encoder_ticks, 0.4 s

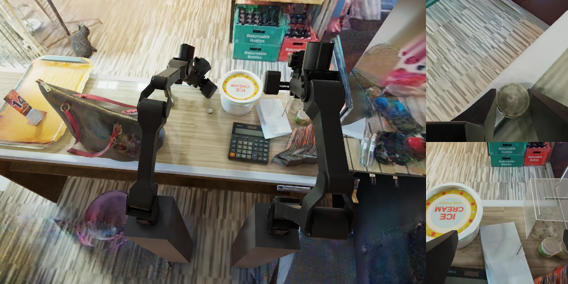R joints 0 70 75 -44 -1 0, 353 -209 289, 77 1 -64, 1 -100 -1, 86. L joints -7 142 111 -26 25 31, 579 64 15, 44 -48 -76, -72 -69 2, 21. Camera -183 -9 833, 50 3 -87, 7 -100 1
2049,2843,2896,1542,2042,2050,86,1970,3665,3313,1757,2332,2404,21

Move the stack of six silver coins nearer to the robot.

2049,2843,2896,1542,2042,2050,86,1990,3603,3248,1770,2329,2399,13
